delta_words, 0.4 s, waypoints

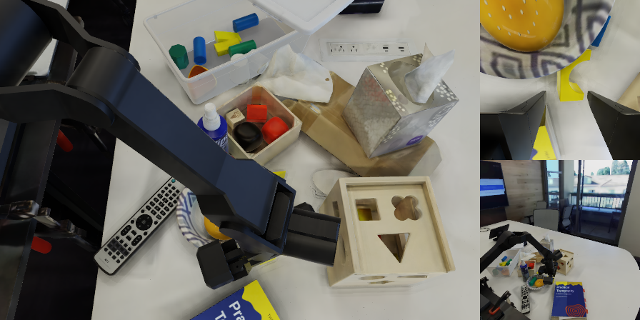R 44 581 117, 15 99 -3, 92 -13 37, 53. Camera 614, 0 89 46, 100 0 0

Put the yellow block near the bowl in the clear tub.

R right 1 down 11 tipaway 0 close 6
